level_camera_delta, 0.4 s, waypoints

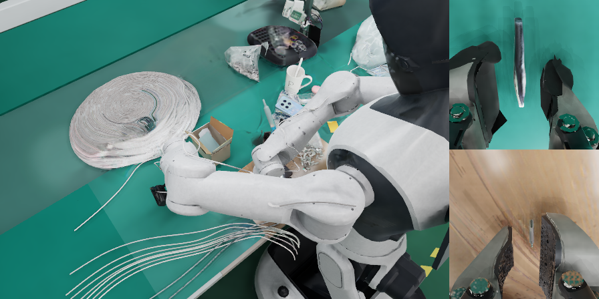R 132 1093 523, 0 100 0, -33 0 95, 16. L -140 1093 544, 0 100 0, -50 0 87, 24. Camera 1106, 0 83 56, 100 0 0

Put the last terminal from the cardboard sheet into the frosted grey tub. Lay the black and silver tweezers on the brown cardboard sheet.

R499501501500500500484 L499501500500500500476
